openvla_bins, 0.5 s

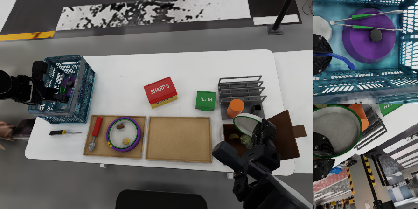R 340 66 616, 44 -64 63, 33 -54 -78, 5. L -422 -18 937, 27 16 95, 96 -4 -27, 4. Camera 858, -16 -41 -90

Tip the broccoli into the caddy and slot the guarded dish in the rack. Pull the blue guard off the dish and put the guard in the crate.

118 137 127 144 150 115 0 131 134 142 128 128 128 0
